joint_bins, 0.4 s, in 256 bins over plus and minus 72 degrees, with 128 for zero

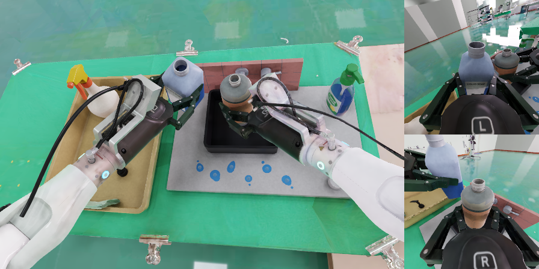R joints 43 -65 -57 74 7 -2 -68, 503 67 161, 67 65 -35, 70 -72 0, 66. L joints -21 50 31 -81 -14 16 86, 510 164 219, 87 -42 -26, -48 -84 -25, 61. Camera 142 -2 700, 43 22 -88, 11 -98 -19

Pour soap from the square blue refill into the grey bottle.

128 128 128 128 128 128 128 67 76 126 173 173 153 160 118 52
